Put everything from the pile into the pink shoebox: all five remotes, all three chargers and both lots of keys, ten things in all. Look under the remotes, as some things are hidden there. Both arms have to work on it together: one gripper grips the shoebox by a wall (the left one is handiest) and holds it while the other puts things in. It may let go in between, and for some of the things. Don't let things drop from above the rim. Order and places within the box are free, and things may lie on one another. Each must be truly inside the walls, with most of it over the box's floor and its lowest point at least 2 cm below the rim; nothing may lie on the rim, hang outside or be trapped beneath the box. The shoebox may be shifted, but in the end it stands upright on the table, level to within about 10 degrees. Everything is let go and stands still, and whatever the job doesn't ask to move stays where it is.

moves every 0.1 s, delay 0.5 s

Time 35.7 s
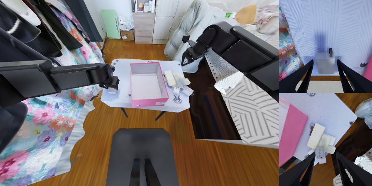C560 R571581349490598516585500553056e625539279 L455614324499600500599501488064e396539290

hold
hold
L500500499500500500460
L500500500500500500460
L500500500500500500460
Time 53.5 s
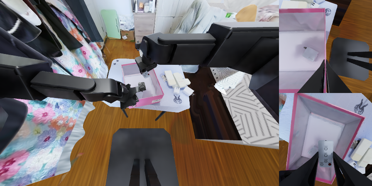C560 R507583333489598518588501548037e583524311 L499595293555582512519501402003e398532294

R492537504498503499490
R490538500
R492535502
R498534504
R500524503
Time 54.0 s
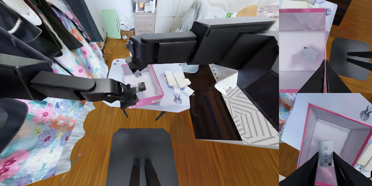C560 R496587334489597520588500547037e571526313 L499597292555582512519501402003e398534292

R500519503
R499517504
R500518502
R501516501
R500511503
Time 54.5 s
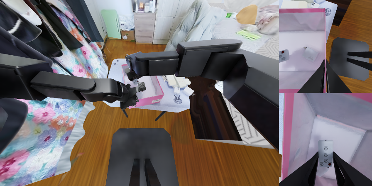C560 R492604333490598518589500546037e566538312 L499597292555582512519501402003e398534292

R501509503
R501508502
R501508502
R500508503
R500508502
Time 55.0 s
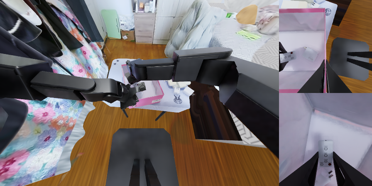C560 R491612334490598518589500546037e564543310 L499597292555582512519501402003e398534292

R501506501
R501502502
R501501502
R501501502
R501501502
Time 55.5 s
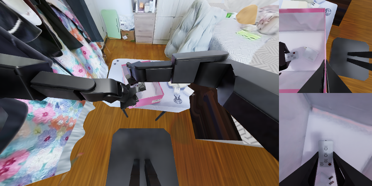C560 R491616334490598519589500546037e564545310 L499597292555582512519501402003e398534292

R501501502
R501501502
R501501502
R501501502
R501500502500501500514
R501500502500501500512
R501490502500501500511
R500478500
R502458500
R503443500
R506436501502499502500
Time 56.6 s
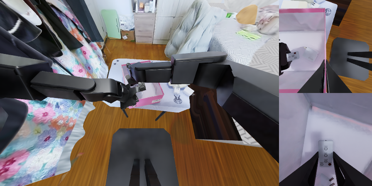C560 R491617334490598519589500545042e564545310 L499597292555582512519501402003e398534292

R511438501502501501500
R525449498501502501500
R536459496501503502500
R545479496501504501500
R542491495
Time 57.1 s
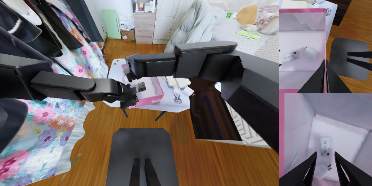C560 R492603334492598518590499544048e565537312 L499597292555582512519501402003e398534292

R537495493500501501500
R524495494
R525496495500501501500
R530496495500501501500
R539496494500502501500
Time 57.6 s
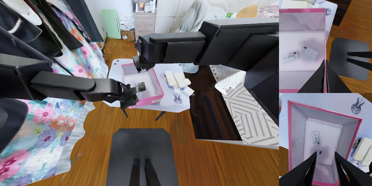C560 R507585335493598520592499538048e579525311 L499597292555582512519501402003e398534292

R529497496
R524498494500501501500
R527498493500501501500
R540499493
R529499495
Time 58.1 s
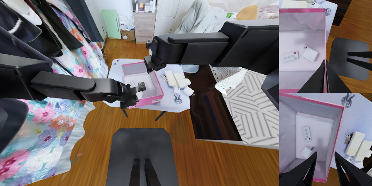C560 R521585334493598520593499536048e592524306 L499597292555582512519501402003e398534292

R524501494500502501500
R525503493501501501500
R539505492500503501500
R529502494
R525504495500503500500
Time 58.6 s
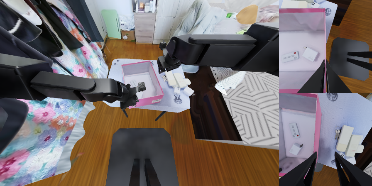C560 R537585333494598521595499531048e606523299 L499597292555582512519501402003e398534292

R524507495
R536511493500503501500
R529506495500504500500
R525507496500503500500
R525509498501501501500
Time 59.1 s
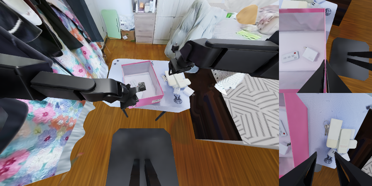C560 R550588332495598522596499527048e618523290 L499597292555582512519501402003e398534292

R535513495499504500500
R532509498499506499500
R519509500500503500500
R511512499
R511514498
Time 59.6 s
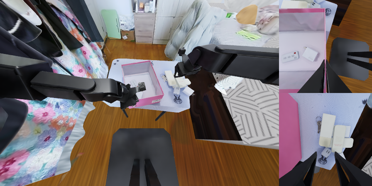C560 R561593331494597522596500527048e625525283 L498597292555582512519501402003e398534292

R512511499500503500500
R511508499500503499500
R509507498
R509506499e504506493
R509507499e504506493
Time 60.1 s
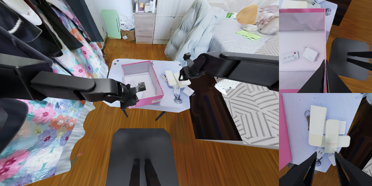C560 R570599330494597522597500525048e629526277 L499597292555582512519501402003e398534292

R509506498
R508502501
R508500500
R506500499
R505498499
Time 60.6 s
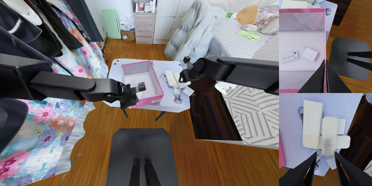C560 R572604330495597523597500524048e630529276 L499597292555582512519501402003e398534292

R505498499
R505498500
R505498499
R504498500
hold
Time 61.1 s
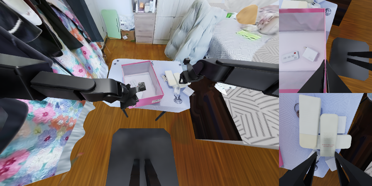C560 R573606330495597522597500523048e630530275 L499597292555582512519501402003e398534292

hold
hold
R500502500501501501513
R501505499501501501513
R502509497499501500508
R502509497
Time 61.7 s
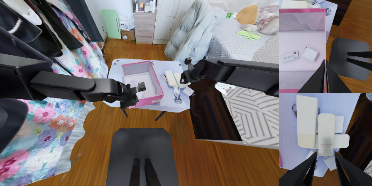C560 R574605330496597522598499522048e630530274 L499597292555582512519501402003e398534292

R501506499
R500504499
R500502500
R500502500
hold
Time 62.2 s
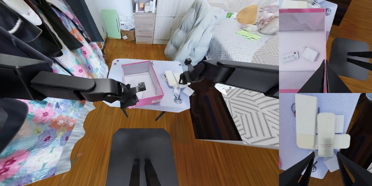C560 R575607330495597524598500521060e631531274 L499597292555582512519501402003e398534292

hold
hold
R500504499
R500507499
R501506499
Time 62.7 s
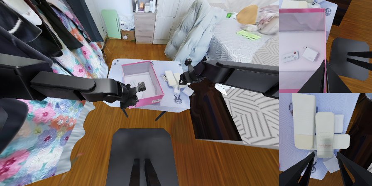C560 R575607330495597523598500521060e631531274 L499597292555582512519501402003e398534292

R500506499
R499506500
R498507499
R498507500
R497507501
R497506500
R496504500
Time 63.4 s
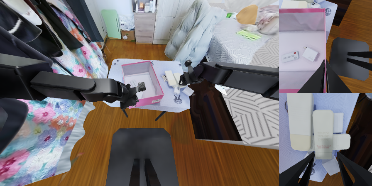C560 R576610330496597524598500520060e631532274 L499597292555582512519501402003e398534292

R496501500
R496500501
R497500501
R497500500
R498500500
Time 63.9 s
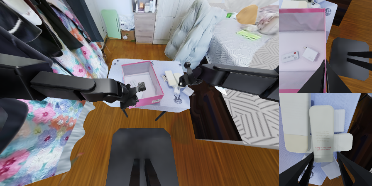C560 R576613329496597523598500519060e630533274 L499597292555582512519501402002e398534292

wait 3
R499500500500500500460
R499500500500500500460
R499500500500500500460
R499500500500500500460
R499500500500500500460
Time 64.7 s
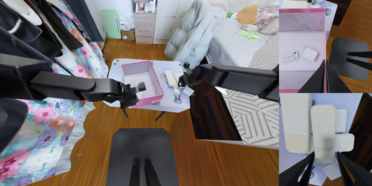C560 R576613329496597523598500520060e630534274 L499597292555582512519501402002e398534292

R497489500
R496479500
R482466503
R469458504
R452458504502497502490
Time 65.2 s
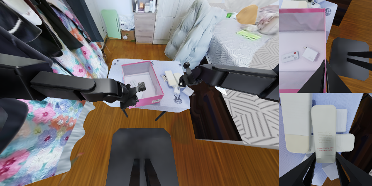C560 R576613329495597523598500520049e630533275 L499597292555582512519501402002e398534292

R446460504502496502490
R446462504502496502490
R449463504502497502490e470493530
R454471503501497502490e471494527
R459477504502498501490
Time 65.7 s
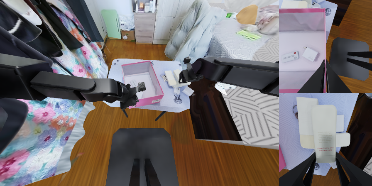C560 R570603330498598521599498517049e627530279 L499597292555582512519501402002e398534292

R464481503
R463486504
R463492503
R465494504
R465496506500500500490
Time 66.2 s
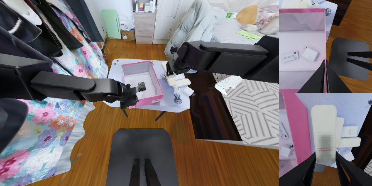C560 R546588331496598521598500519049e613527294 L499597292555582512519501402002e398534292

R465499507
R466502507
R476515506e474506509
R486528505e483517504
R494535503
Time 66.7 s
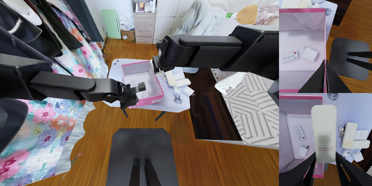C560 R527584331495598521598500521049e597526304 L499597292555582512519501402002e398534292

R496539501498502499490
R494537502
R497534503
R501523503
R501518503
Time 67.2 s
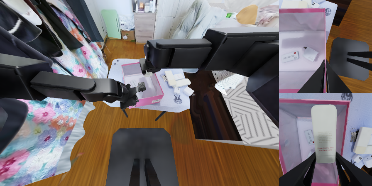C560 R513590333495598521598500522049e583530309 L499597292555582512519501402002e398534292

R500516504
R501518502
R502516501
R502511503
R501508504
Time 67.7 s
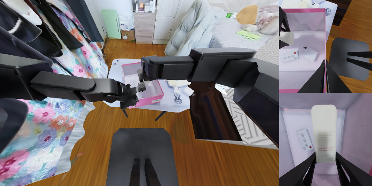C560 R510606332496598519598500522049e579542308 L499597292555582512519501402002e398534292

R501508503
R501508502e501510496
R502508502e502511496
R501510500
R501504503
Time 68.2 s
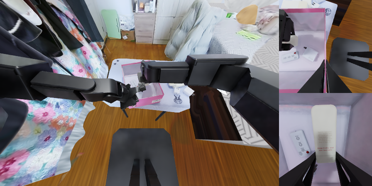C560 R510613333496598520598500521049e578547307 L499597292555582512519501402002e398534292

R502502502
R502502502
R502502502
R502502502
R502502502
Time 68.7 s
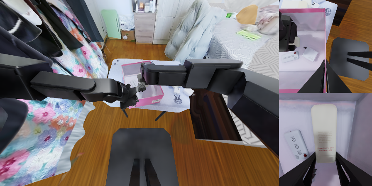C560 R510616333496598520598499522049e578550306 L499597292555582512519501402002e398534292

R502502501
R502502501
R502502501
R502502501500501500515
R502501501500501500515
R502490500500501500514
R501476500
R499454502
R497439502502498501500
R498433501502498501500
